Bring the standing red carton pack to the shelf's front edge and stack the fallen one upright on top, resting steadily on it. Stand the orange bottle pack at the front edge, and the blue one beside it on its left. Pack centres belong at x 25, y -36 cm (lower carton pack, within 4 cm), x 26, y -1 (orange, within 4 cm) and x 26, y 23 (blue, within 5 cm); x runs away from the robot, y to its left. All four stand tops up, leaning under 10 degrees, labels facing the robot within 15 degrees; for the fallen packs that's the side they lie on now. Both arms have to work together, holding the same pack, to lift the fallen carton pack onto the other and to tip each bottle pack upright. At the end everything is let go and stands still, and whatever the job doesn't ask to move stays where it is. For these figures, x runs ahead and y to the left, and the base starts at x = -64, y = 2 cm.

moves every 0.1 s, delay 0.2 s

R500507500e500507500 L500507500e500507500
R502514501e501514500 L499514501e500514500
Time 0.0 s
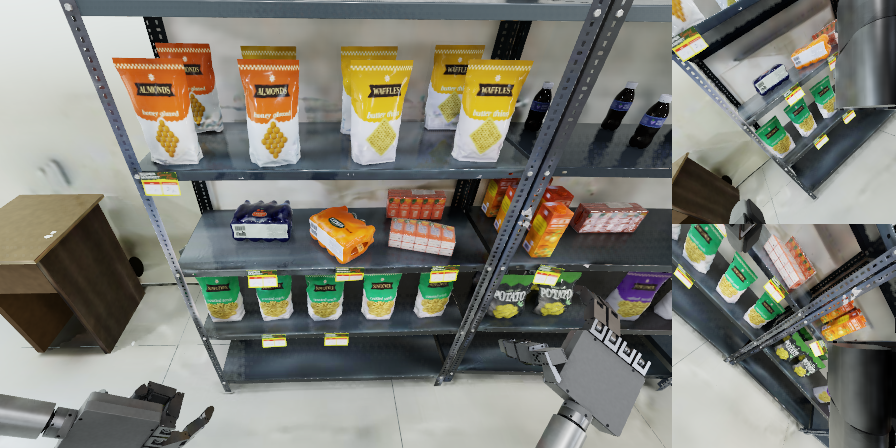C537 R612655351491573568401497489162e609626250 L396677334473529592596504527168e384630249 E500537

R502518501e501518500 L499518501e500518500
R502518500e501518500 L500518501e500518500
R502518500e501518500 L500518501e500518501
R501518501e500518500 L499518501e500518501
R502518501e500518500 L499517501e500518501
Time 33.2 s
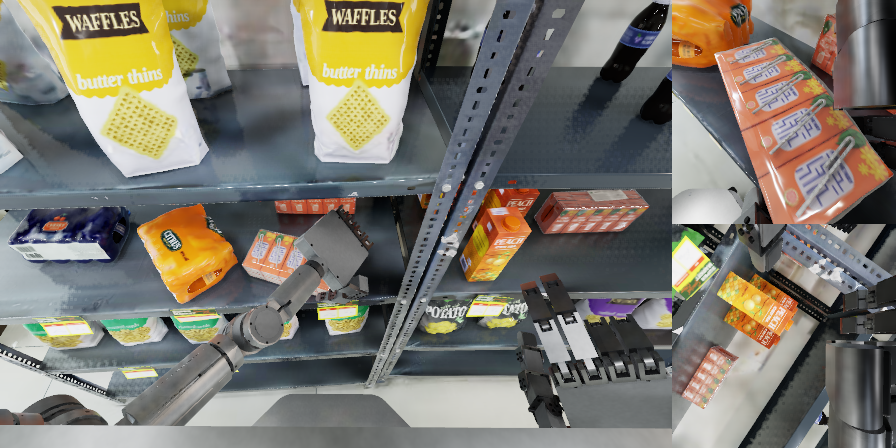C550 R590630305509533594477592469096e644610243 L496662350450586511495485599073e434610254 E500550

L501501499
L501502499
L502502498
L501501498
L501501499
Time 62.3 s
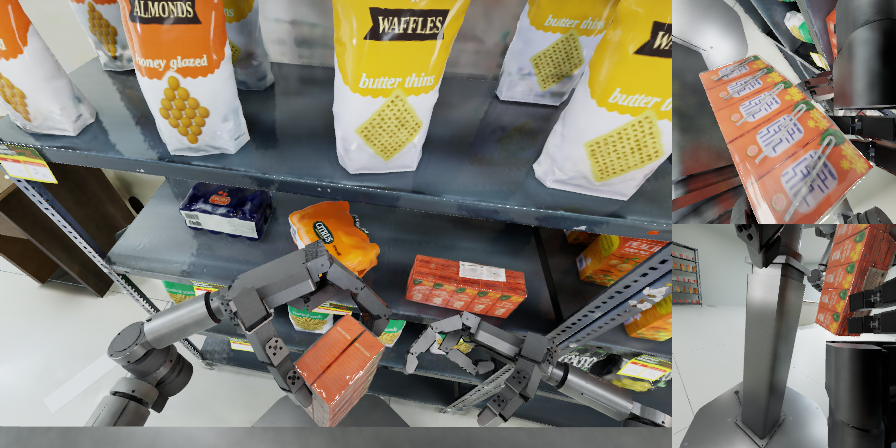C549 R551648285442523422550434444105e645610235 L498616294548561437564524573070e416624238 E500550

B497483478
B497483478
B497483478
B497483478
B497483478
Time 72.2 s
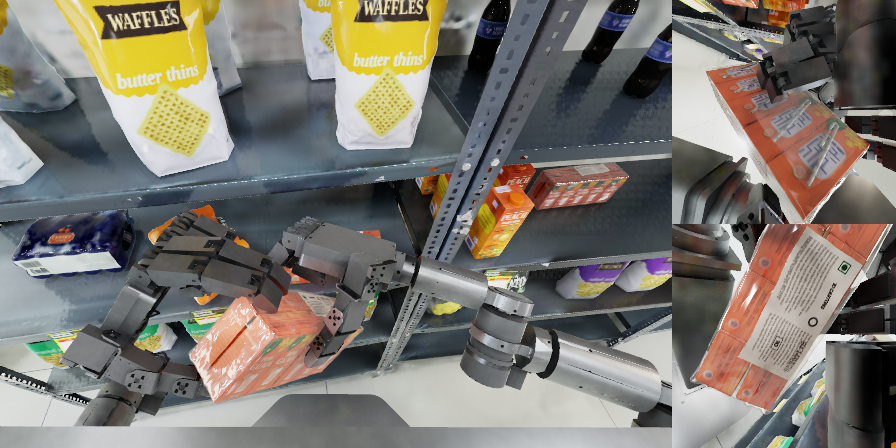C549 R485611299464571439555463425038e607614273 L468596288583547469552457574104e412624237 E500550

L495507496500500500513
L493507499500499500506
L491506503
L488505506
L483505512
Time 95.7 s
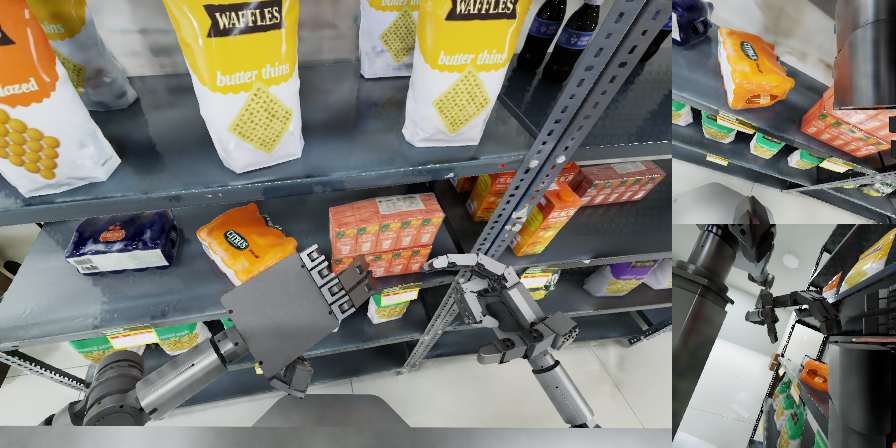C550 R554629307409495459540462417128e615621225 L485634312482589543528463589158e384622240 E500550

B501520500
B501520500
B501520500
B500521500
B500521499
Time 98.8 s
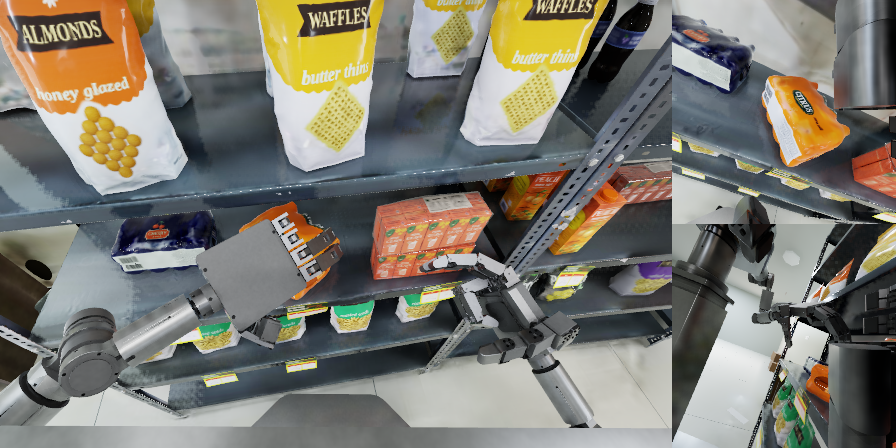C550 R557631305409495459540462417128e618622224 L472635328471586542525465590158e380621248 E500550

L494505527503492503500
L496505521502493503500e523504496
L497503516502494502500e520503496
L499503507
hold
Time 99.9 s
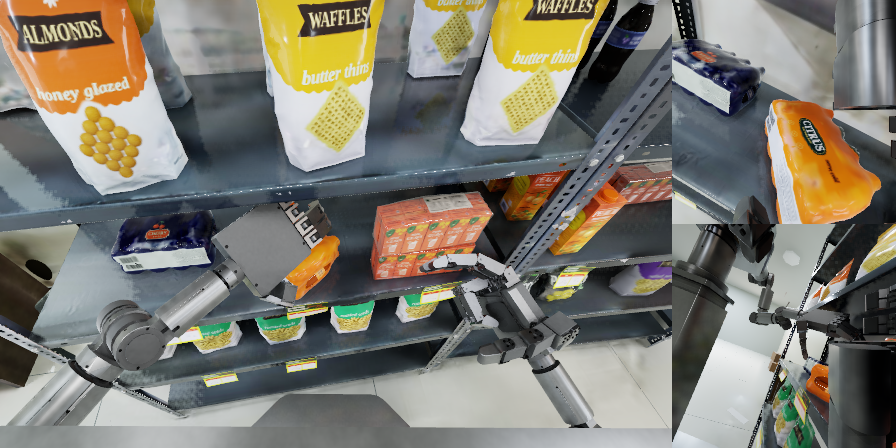C550 R557631305409495459539462417128e618622224 L470640346457580542513460591158e393622250 E500550

L515518516498501501500
L514515516498501502500
L512511511496501504500
L508510508494500506500
L505506505494500505500
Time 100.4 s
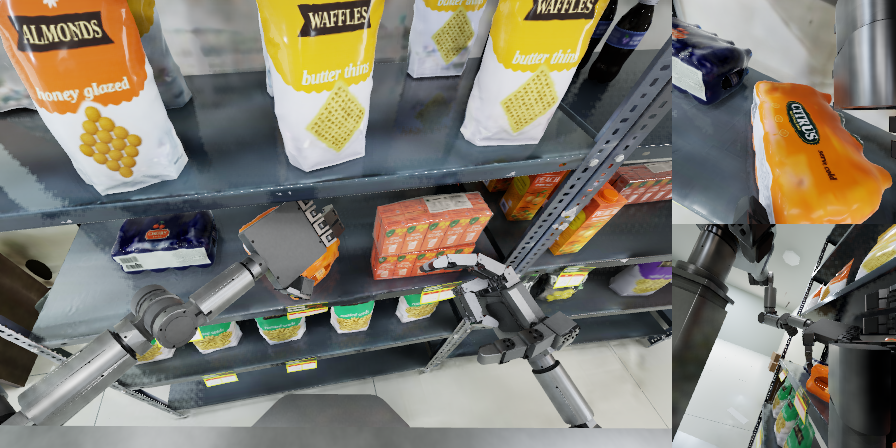C550 R557631305409495459539462417128e618622224 L476650353456581539516464592158e395618262 E500550

L502505503495500505500
L502504502496500504500
L502504502496500504500
L501504502496500504500
L502503502496500503500
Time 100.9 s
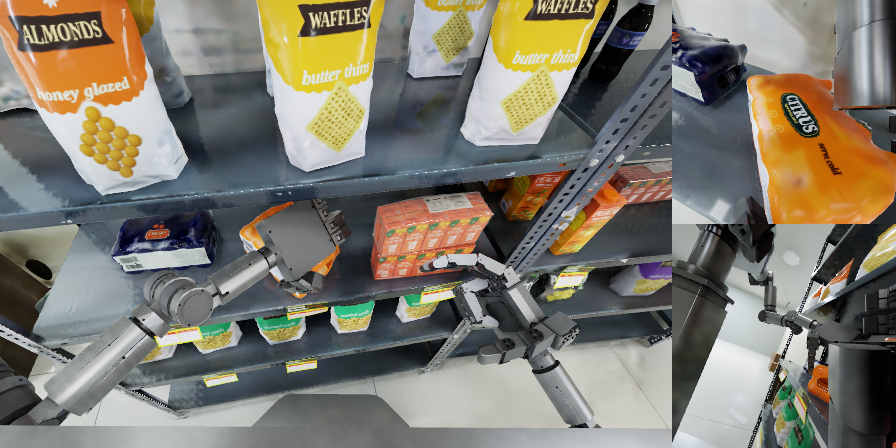C550 R557631305409495459539462417128e618622224 L478653355449580531519475595159e403617264 E500550

L501501501
Le506501497
L500500500500500500460e504502496
L501501499500499500460
L500500500500500500461
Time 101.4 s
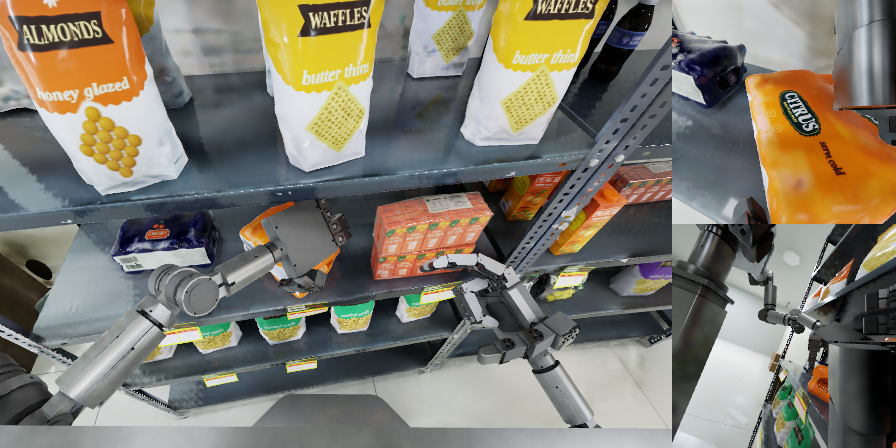C550 R557631305409495459539462417128e618622224 L478654356445579528520480596152e408616265 E500550

L500500500500500500468
L500501500500500500472
L500500500500500500474 B500500500
L500500500500500500474
L500500500500500500475
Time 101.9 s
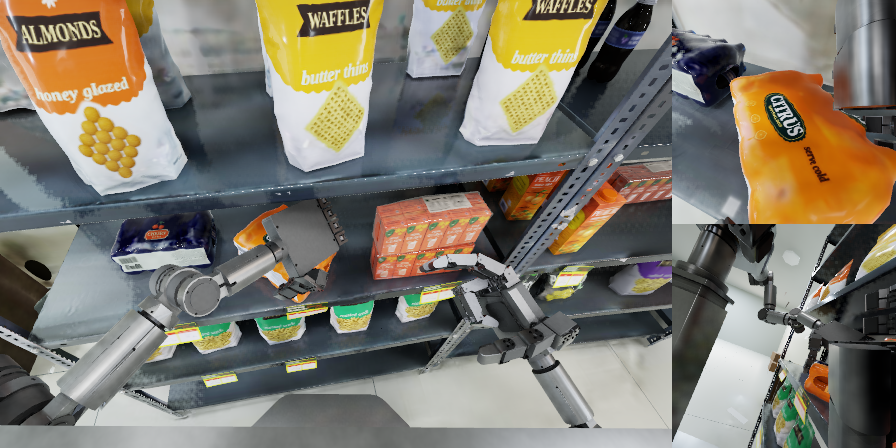C550 R557631305409495459539462417128e618622224 L479654356446579528519480596132e408616264 E500550

hold
L499495494498500498490
L498491488497499496490
L497486482494498492490
L497484478491499489490
L496483479490499488490
L494484481490498488490
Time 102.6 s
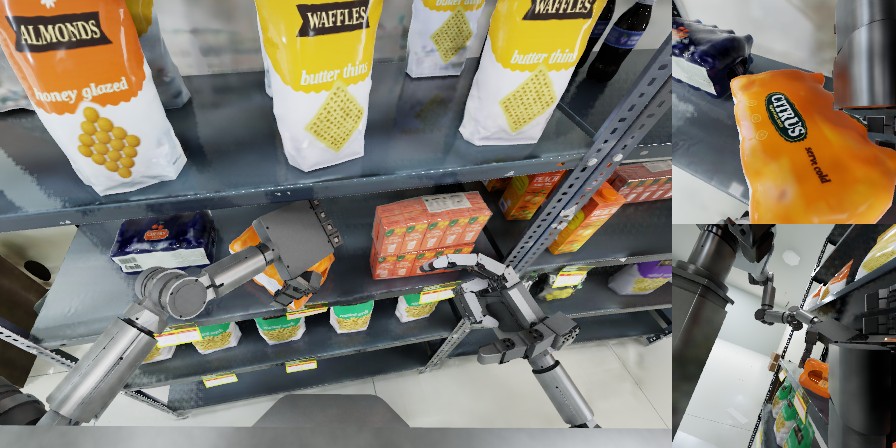C550 R557631305409495459539462417128e618622224 L477651349451585520517486598132e408618260 E500550

L494484481490498488490
L494483480490498488490
L493483481490498488490e501505489
L493484482490498488490e501504489
L493485483490498487490
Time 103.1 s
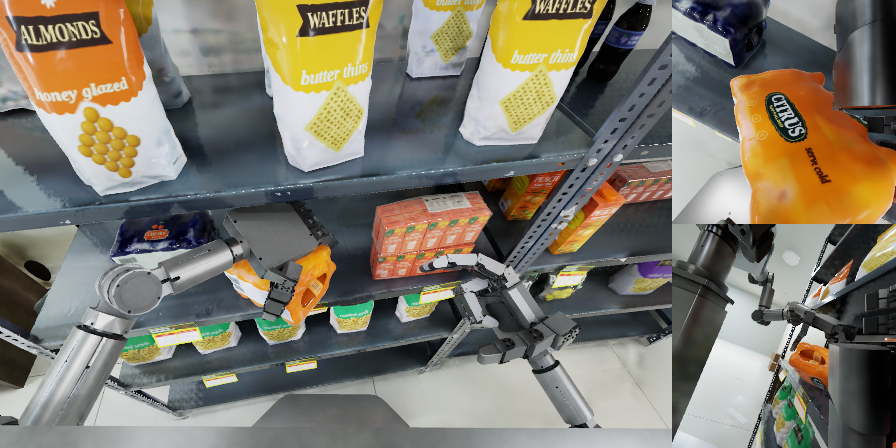C550 R557631305409495459539462417128e618622224 L475642338471596501513503599131e405621255 E500550

L492485483490498487490
L492487484490498488490
L493489484490499488490
L502490480490500488490
L510491477490501488490
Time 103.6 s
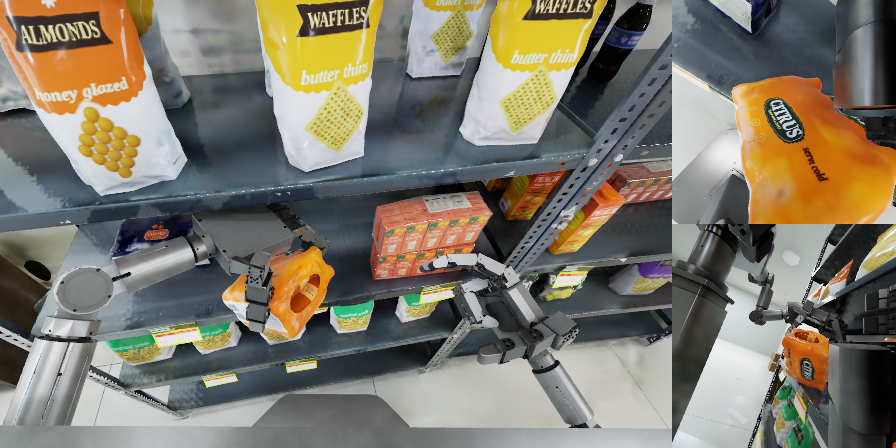C550 R557631305409495459539462417128e618622224 L472635329493598482512519597131e404623251 E500550

L520493477491503489490
L528494478491505490490e518499492
L529491478491505490490e520498493
L529486478492504489490
L527484478492504489490
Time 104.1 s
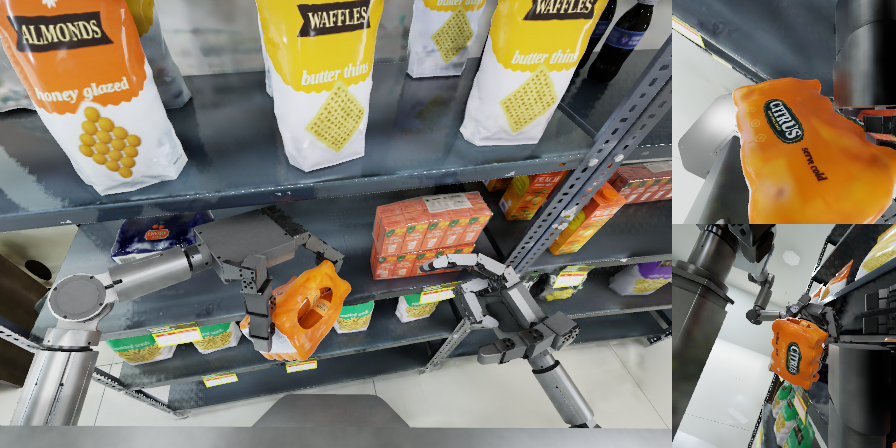C550 R557631305409495459539462417128e618622224 L480631317510593465522532592131e407623247 E500550

L526483477491505488490
L525482477491505488490
L524482477491504488490
L524482477491504488490
L525482477491505488490
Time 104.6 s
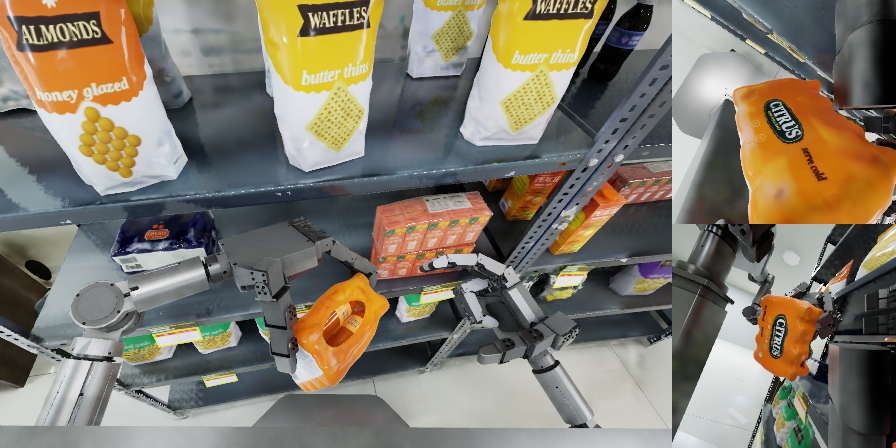C550 R557631305409495459539462417128e618622224 L494624305524583450536540584131e414622244 E500550

L523484478491505489490
L521486480491504490490
L517489485493503492490
L513491488494503494490
L507494494497502496490e496501501
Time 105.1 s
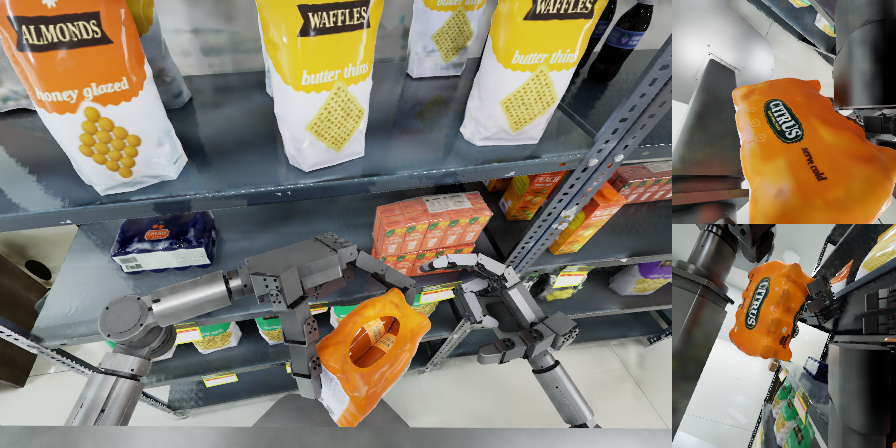C550 R557631305409495459539462417128e618622224 L505617294534570437550544575131e420621239 E500550

L502497498e493503503
L500498500
L500498500
L501498500
L501498500
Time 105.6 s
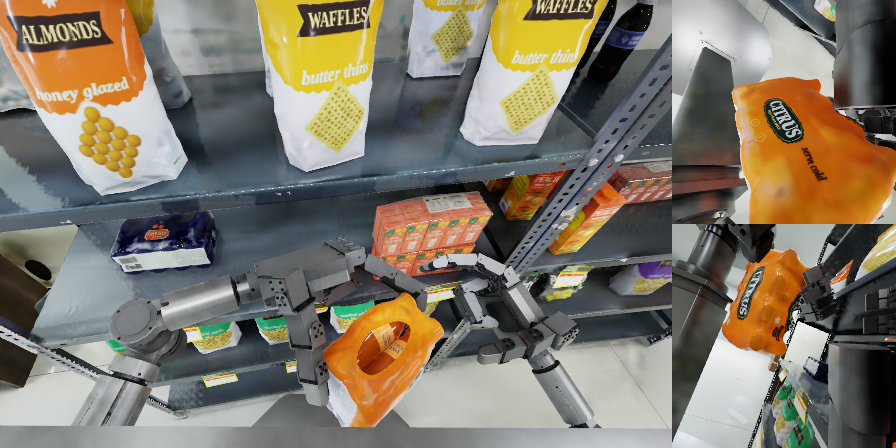C550 R557631305409495459539462417128e618622224 L508616292535567434553544573131e419621239 E500550

L500498500
hold
hold
hold
hold
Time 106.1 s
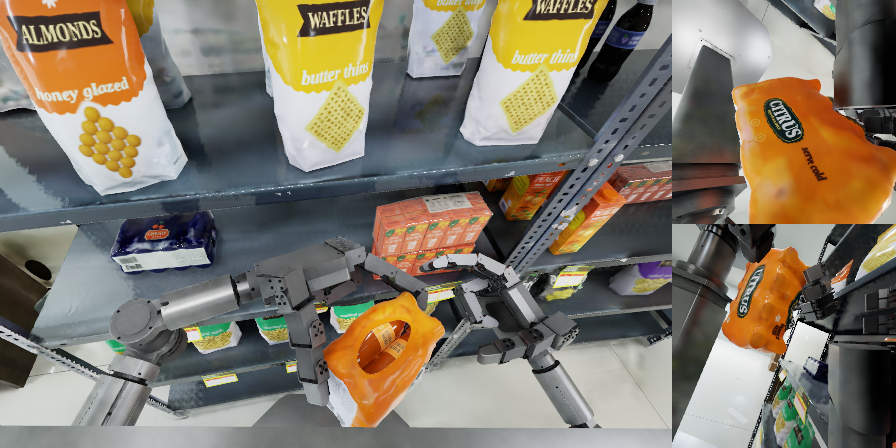C550 R557631305409495459539462417128e617622224 L508615292535566434554544572131e419621239 E500550

B497504505
B495507511
B492511515
B490513518
B488514520
B488514520
B488514521
B488515521
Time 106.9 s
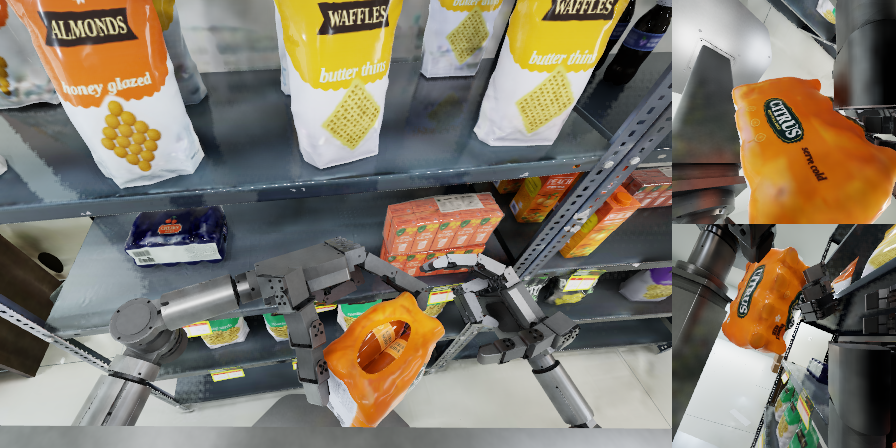C549 R557630307409495458540462417128e619621226 L509614294536566434553544573131e420620240 E500550

B488515521
B488515521
B488515521
B488514521
B488514521
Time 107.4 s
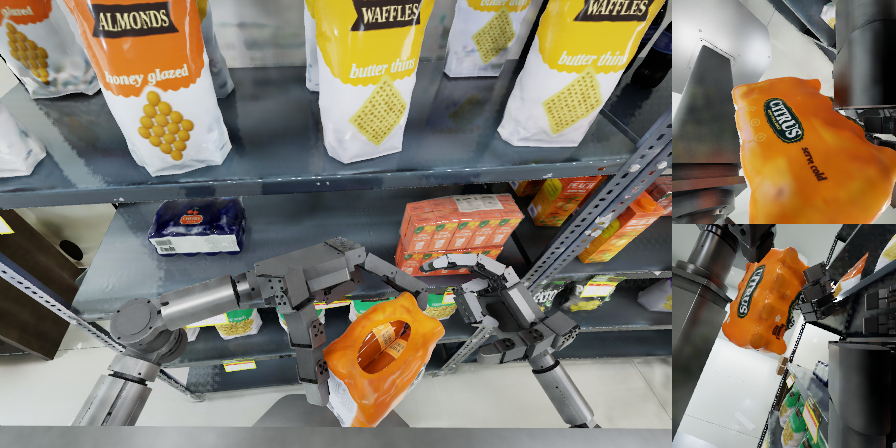C549 R556630306409495459540462417128e618621225 L508614293535566434553544572131e419620240 E500550

B488514521
B489515521
B489515521
B489515521
B488515521
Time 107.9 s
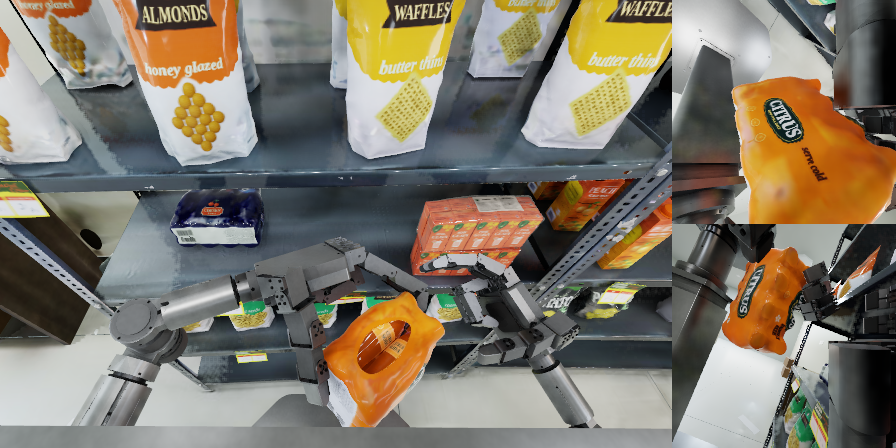C549 R557632308409495458540462417128e619623227 L509616295536566434553544573131e421622242 E500550

B491511515
B494508510
B496504506
hold
hold
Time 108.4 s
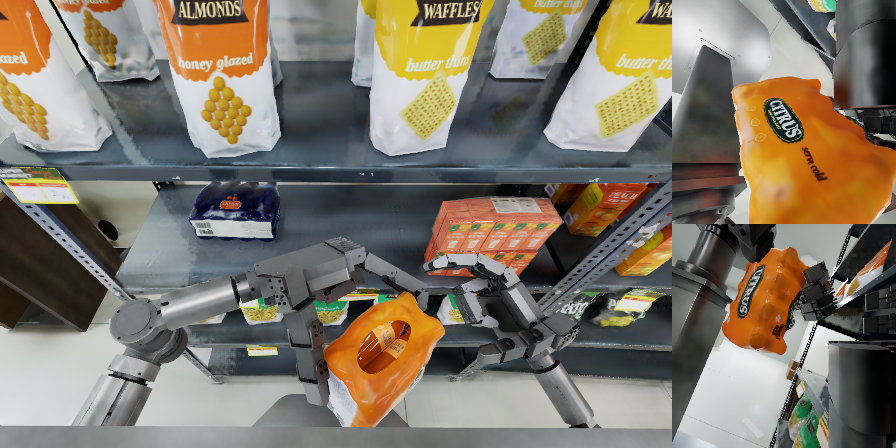C549 R555631306409495459539462416128e616622224 L506615293535566434554544572131e418620241 E500550

hold
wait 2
R490500500502497498500 L496499502502500501490
R479500500504494495500 L491499505505501501490
R470499501506492494500 L487498508507502501490
R465499502508491494500 L486498509508503501490
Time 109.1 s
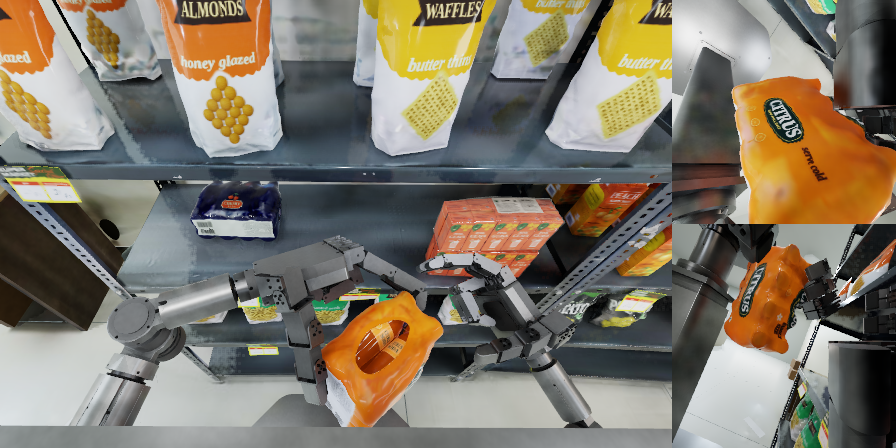C549 R552631306410498457540462417128e615622226 L505614294534568435554543573131e417621242 E500550

R467499502507491494500 L487498508507503501490
R472499501506492495500 L488498507506502501490e489502513
R479499501505494496500 L491499506505501501490
R483499501504496497500 L493500505504501501490
R492499500502498498500 L496500502
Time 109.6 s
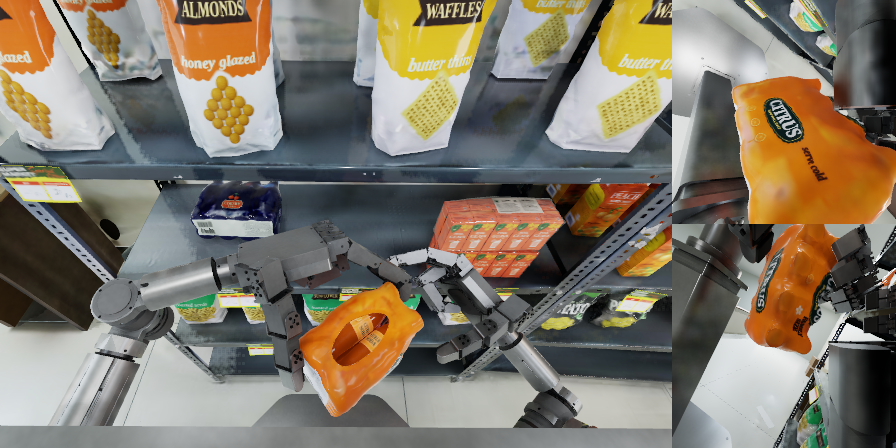C549 R537631306418513444549467419128e612623236 L499613298531575442557534575131e413621248 E500550

R498500500
hold
hold
hold
R491501493
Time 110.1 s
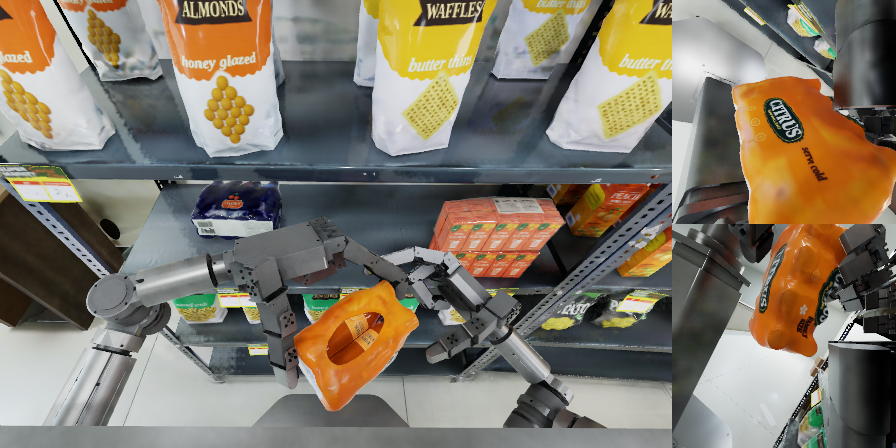C549 R533630306420517443551468420128e611623238 L498613298530577443557533575131e411621249 E500550

R482501487500499498500
R478500484
R478500483
R480501484
R482502486
R485502488
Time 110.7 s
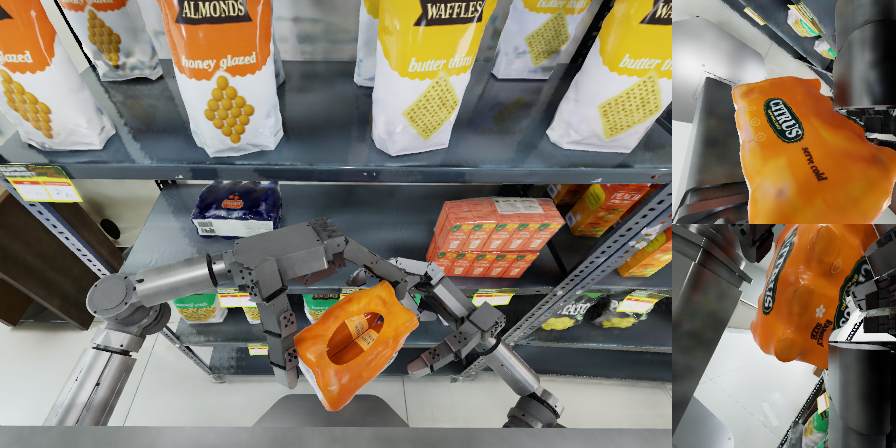C549 R524631300421519442551467420128e608624233 L498613298530577443557533575131e411621249 E500550

R486501489
R489500496500500500487
R492499502500500500487
R494499505501500500482
R495499505501500500487
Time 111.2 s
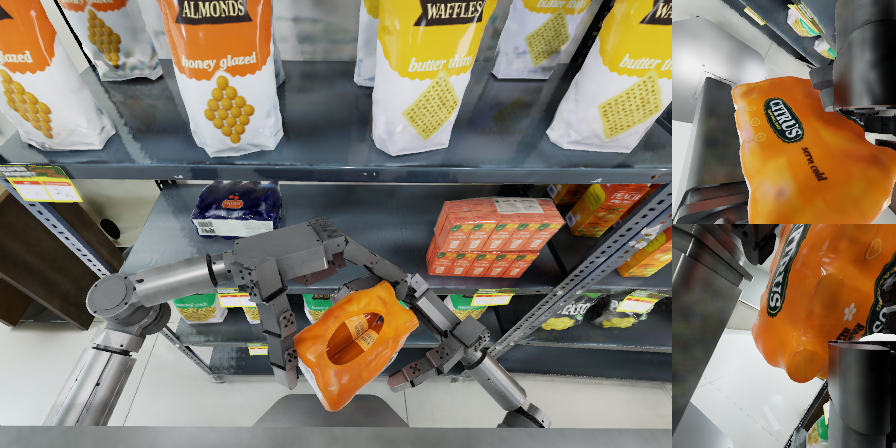C549 R517631296421518442551467420117e604624230 L498613298530577443558533575131e411621249 E500550

R495499506500500500483
R495499506500500500486
R495499506500500500481
R495500506500500499485
R495498508501500499477
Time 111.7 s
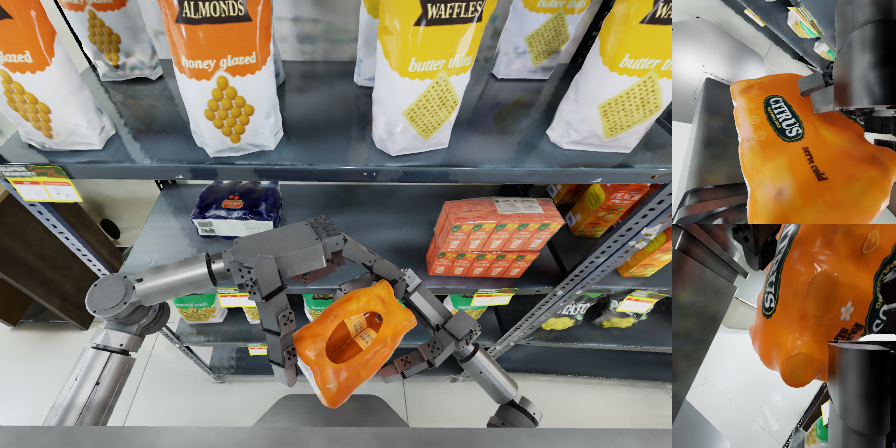C549 R515631298421518442551467420093e602624233 L497613299530577444557533575131e411621249 E500550

R496499507501500500481
R497498507502501500461e495500506
R500500502501500500463
R503499504502501499467
R502501501501501499470
